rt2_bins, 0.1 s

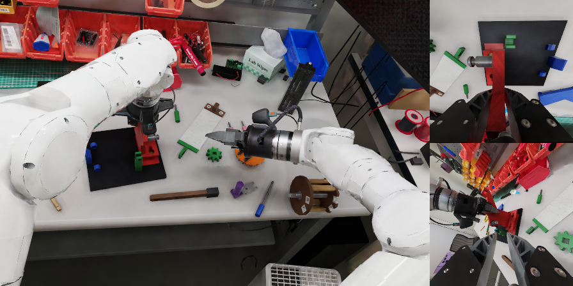R 529 -134 151, 28 90 -34, 44 -44 -78, 18. L 591 49 109, 26 8 -96, -31 95 0, 12. Camera -15 -8 858, 60 -15 -79, 0 -98 18

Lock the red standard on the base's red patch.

0 128 128 128 128 128 128 199 128 128 127 128 128 128 255
